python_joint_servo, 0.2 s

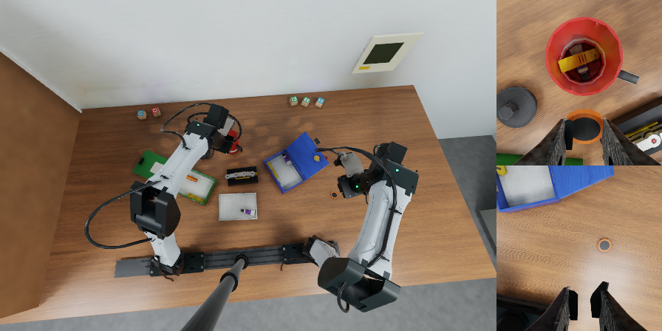R joints -34 74 71 -78 -9 -45, 210 -355 214, 20 4 -98, 21 -98 1, 24. L joints -26 116 99 -53 0 0, 428 47 143, 30 -15 -94, -43 -90 0, 29. Camera 55 -27 896, 34 -2 -94, -8 -100 -1
right.servo_j([-0.587, 1.299, 1.241, -1.361, -0.151, -0.792])
right.gripper.move(0.024)
left.servo_j([-0.446, 2.023, 1.733, -0.922, -0.008, 0.003])
left.gripper.move(0.029)

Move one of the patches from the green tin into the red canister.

left.servo_j([-0.447, 2.064, 1.800, -0.950, -0.008, 0.004])
left.gripper.move(0.025)
